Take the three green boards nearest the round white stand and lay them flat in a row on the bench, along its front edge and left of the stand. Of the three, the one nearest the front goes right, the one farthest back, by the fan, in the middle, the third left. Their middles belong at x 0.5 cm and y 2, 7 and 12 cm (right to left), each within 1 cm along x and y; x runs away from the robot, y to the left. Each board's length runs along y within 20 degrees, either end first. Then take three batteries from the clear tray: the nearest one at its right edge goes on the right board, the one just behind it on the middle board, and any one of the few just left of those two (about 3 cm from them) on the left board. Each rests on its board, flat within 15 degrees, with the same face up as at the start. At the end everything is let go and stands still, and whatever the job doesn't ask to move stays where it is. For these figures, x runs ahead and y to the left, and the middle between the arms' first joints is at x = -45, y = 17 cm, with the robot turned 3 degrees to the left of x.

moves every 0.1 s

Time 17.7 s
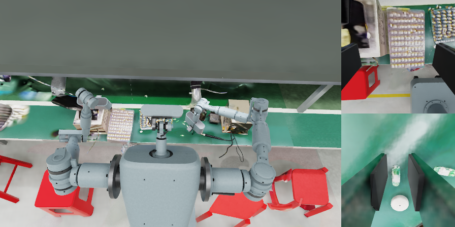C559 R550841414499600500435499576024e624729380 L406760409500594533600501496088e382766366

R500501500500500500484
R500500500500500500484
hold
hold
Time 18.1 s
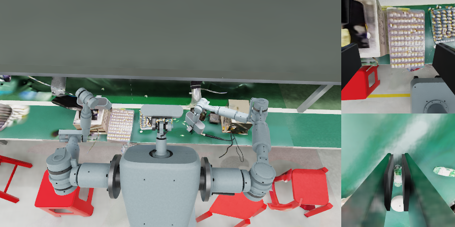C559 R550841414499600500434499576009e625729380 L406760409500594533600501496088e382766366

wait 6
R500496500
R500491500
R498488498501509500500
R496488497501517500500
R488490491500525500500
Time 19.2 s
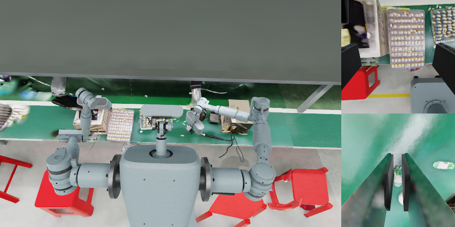C559 R550837412500600501450500587009e625728381 L406760409500594533600501496088e382766366

R482493486500533500500
R480500485500533500500
R481506486500531500500
R488508490500523500500
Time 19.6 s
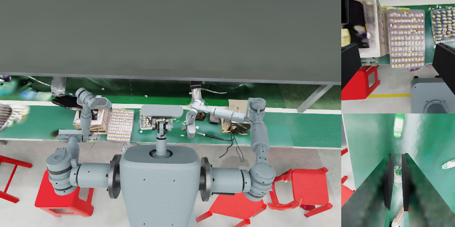C559 R542837407501600501496499600009e621730381 L406760409500594533600501496088e382766366

R494509495500516500500
R497509498500509500500
R499508499
R500506499
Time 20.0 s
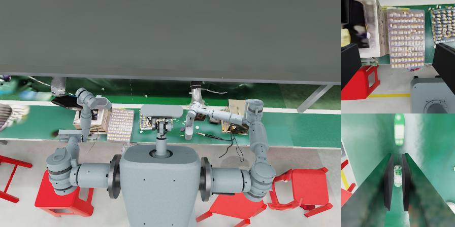C559 R541841405501600500508499600009e619733381 L406760409500594533600501496088e382766366

R500504499
R500501500500500500512
R500500501500500500512
hold
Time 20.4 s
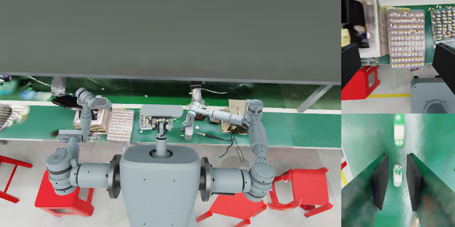C559 R541841405500600501508499600020e619733381 L406760409500594533600501496088e382766366

hold
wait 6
R500495499
R500491499500500501500
R501488505500511501508
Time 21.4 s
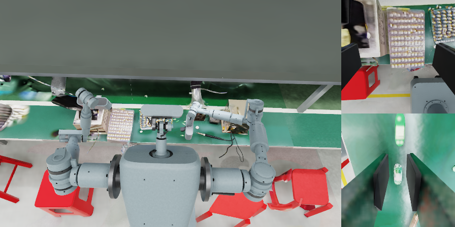C559 R541839406500600501511499599023e620732381 L406760409500594533600501496088e382766366

R501485510500521501508
R501486522500533500500
R503489532500542500500
R503493535500541500500
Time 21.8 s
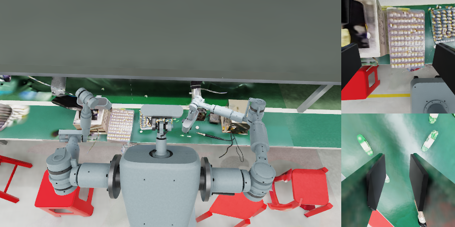C559 R542834416500600500560500580028e619732381 L406760409500594533600501496088e382766366

R503497533500540500500
R501503524500531501500
R501507516500522500500
R501508507500511500500
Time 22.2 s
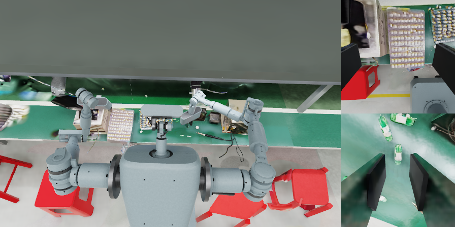C559 R543835425500600500587500549028e616733382 L406760409500594533600501496088e382766366

R499509501
R500505499
hold
hold
